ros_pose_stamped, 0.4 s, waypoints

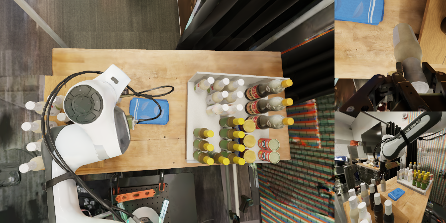R 582 115 236, 24 1 -97, -5 100 0, 29. Camera 452 7 912, 8 -14 -99, -2 -99 14
pose: {position: {x: 0.5825, y: 0.1148, z: 0.2362}, orientation: {x: -0.028, y: 0.992, z: 0.001, w: 0.123}}
gripper: {position: 0.0294}

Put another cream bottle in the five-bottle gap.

pose: {position: {x: 0.5410, y: 0.0598, z: 0.1776}, orientation: {x: 0.028, y: 0.991, z: -0.006, w: 0.129}}
gripper: {position: 0.0001}
